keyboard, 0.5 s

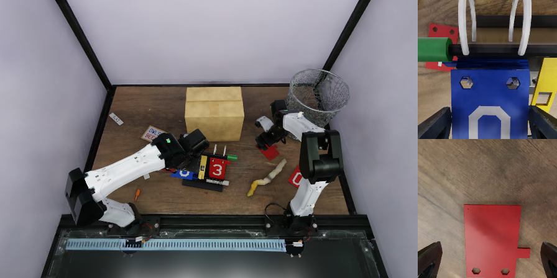R 256 910 533, -12 98 15, 81 1 58, 86. L -92 781 369, 5 94 33, 99 1 -15, 64. Camera 959, -1 86 52, 100 1 0

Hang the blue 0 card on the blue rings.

R> x1 L> a1 z13
